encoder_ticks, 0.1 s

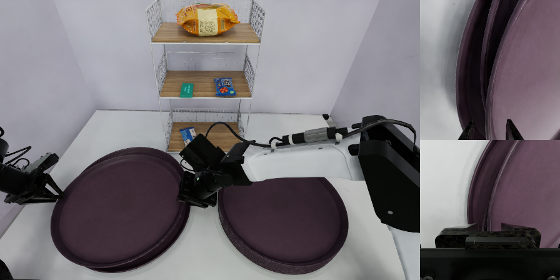R joints 59 125 91 -23 -7 63, 253 75 67, 16 53 -83, -1 85 53, 33. L joints 28 92 50 -53 32 25, 247 429 77, 17 -49 -85, 2 -86 50, 29. Camera -84 5 589, 75 0 -66, 1 -100 1
2723,3473,3082,1787,1965,2770,33,2362,3092,2617,1441,2415,2336,29

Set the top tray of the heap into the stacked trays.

2723,3473,3082,1787,1965,2770,34,2361,3091,2621,1442,2412,2335,29
